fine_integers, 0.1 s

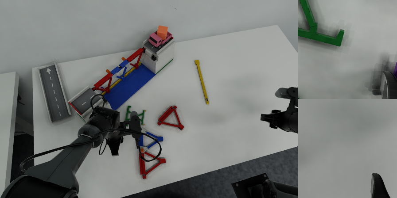R 205 -396 125, 38 -18 -91, -41 -91 0, 30. L 302 118 22, -1 0 -100, -99 11 1, 13. Camera 98 54 740, 41 -11 -90, -26 -97 0
20537,-39645,12539,29125,-6289,6357,2956,30160,11839,2181,20892,-23433,-90,1339

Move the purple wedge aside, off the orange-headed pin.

20532,-39644,12531,29127,-6284,6346,3004,27540,11749,5041,21398,-22900,-191,0
